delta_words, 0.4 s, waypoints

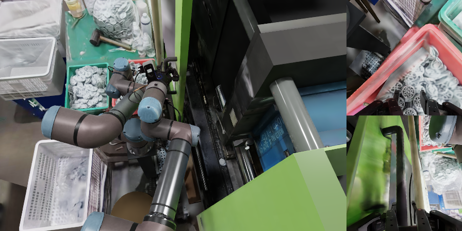R -32 824 631, 16 37 91, -99 0 17, 29. L -246 1246 734, 2 100 2, -74 0 67, 42. Camera 1318, 0 90 43, 100 0 0

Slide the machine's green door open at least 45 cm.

R left 1 down 1 away 20 tipaway 0 close 1 L right 0 close 1
